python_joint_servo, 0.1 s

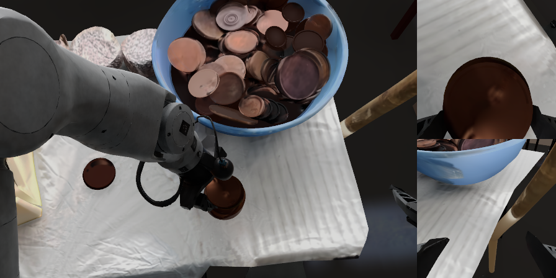R joints -125 -79 152 -121 -1 28 82, 251 -400 161, 73 32 -60, 39 -92 -2, 82. L joints 153 97 -112 -100 -84 -12 -21, 296 -53 72, -20 -38 -91, -89 45 1, 71. Camera 98 -4 812, 39 -5 -92, -13 -99 0
right.servo_j([-2.179, -1.373, 2.653, -2.103, -0.024, 0.489, 1.428])
right.gripper.move(0.082)
left.servo_j([2.666, 1.701, -1.948, -1.744, -1.475, -0.213, -0.370])
left.gripper.move(0.071)

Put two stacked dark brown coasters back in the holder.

left.servo_j([2.680, 1.704, -1.945, -1.734, -1.468, -0.216, -0.366])
left.gripper.move(0.056)
